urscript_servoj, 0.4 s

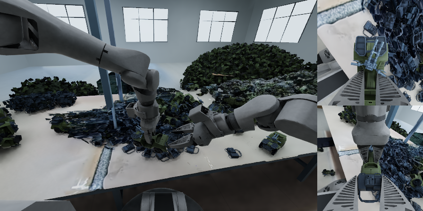R joints -78 -62 -5 -146 38 -57 35, 192 -42 220, 40 66 -63, 91 -34 23, 64. L joints -33 30 122 -117 135 -51 38, 249 61 166, 23 -4 -97, 91 -35 23, 29. Base. Camera -241 26 605, 89 0 -46, 0 -100 0
servoj([-1.3584, -1.0788, -0.0862, -2.5401, 0.6638, -0.9900, 0.6145]) # right
rq_move(119) # right
servoj([-0.5806, 0.5172, 2.1281, -2.0473, 2.3518, -0.8907, 0.6614]) # left
rq_move(193) # left
set_base([0.000, 0.000, 0.0000])

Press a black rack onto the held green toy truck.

servoj([-1.2014, -1.0021, -0.2595, -2.5371, 0.6468, -1.0827, 0.5611]) # right
rq_move(206) # right
rq_move(255) # left
set_base([0.000, 0.000, 0.0001])
